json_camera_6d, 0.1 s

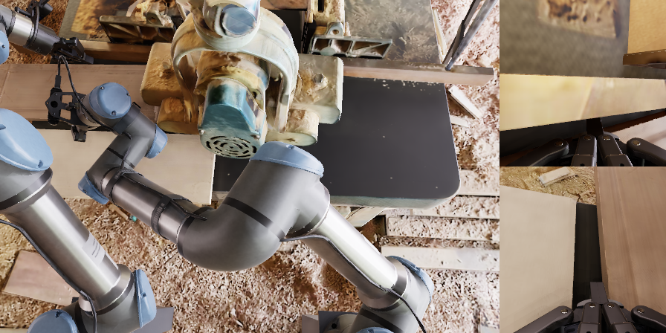R -489 -122 977, -65 6 76, 4 -99 11, 0. L -479 -316 1047, 57 17 80, 82 -16 -55, 0. Camera 878, -3 -35 -94
{"right": {"position": [-0.489, -0.122, 0.977], "rotation": [-0.760, -0.101, -0.643, 0.036, -0.993, 0.114], "gripper": 0.000}, "left": {"position": [-0.479, -0.316, 1.047], "rotation": [-0.037, -0.973, 0.227, 0.819, -0.160, -0.551], "gripper": 0.000}}

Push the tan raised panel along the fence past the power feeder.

{"right": {"position": [-0.505, -0.123, 0.978], "rotation": [-0.743, -0.107, -0.661, 0.041, -0.993, 0.115], "gripper": 0.000}, "left": {"position": [-0.495, -0.316, 1.049], "rotation": [-0.037, -0.972, 0.233, 0.820, -0.163, -0.549], "gripper": 0.000}}
